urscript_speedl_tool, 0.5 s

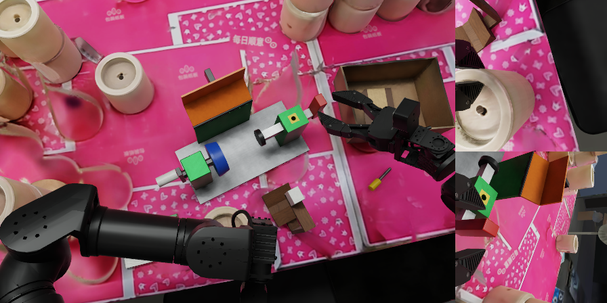R 239 832 321, -70 46 54, 62 1 79, 56. L 46 896 26, 2 98 19, -99 0 10, 17. Camera 1021, 0 97 25, 100 0 0

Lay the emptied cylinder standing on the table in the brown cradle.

speedl(in_tool([0.000, 0.000, 0.000, 0.00, 0.00, 0.00]), a=5) # right
rq_move(126) # right
speedl(in_tool([-0.026, 0.009, -0.102, 0.31, -0.01, -0.09]), a=5) # left
rq_move(255) # left
